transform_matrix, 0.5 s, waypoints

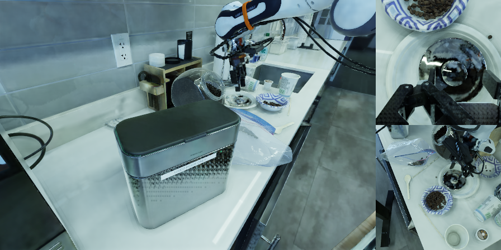R 696 -36 84, -27 -15 -95, -50 87 0, 69. Camera 86 570 405, 74 -39 -55, -46 -89 2
matrix: -0.826 -0.496 -0.266 0.696 -0.473 0.868 -0.152 -0.036 0.306 0.000 -0.952 0.084; gripper: 0.069

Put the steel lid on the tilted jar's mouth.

matrix: -0.829 -0.497 -0.256 0.696 -0.474 0.868 -0.150 -0.037 0.297 -0.003 -0.955 0.041
